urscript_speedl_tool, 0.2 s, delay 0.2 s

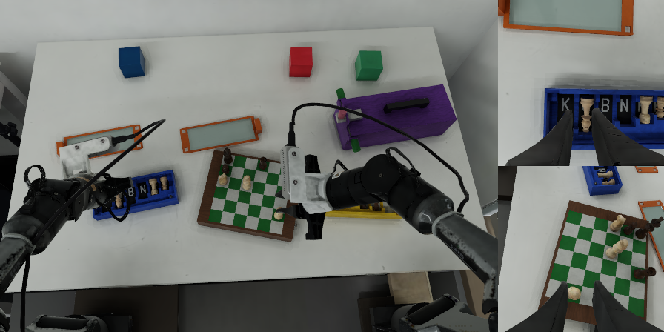R 61 734 217, -62 78 10, 1 -12 99, 21. L -290 786 261, -4 93 38, 97 -5 23, 16. Camera 853, 0 93 37, 100 0 0

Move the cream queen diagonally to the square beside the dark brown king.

speedl(in_tool([-0.036, -0.007, 0.033, 0.11, -0.08, 0.07]), a=5) # right
rq_move(197) # right
speedl(in_tool([0.001, 0.003, -0.002, -0.01, -0.04, 0.00]), a=5) # left
rq_move(210) # left
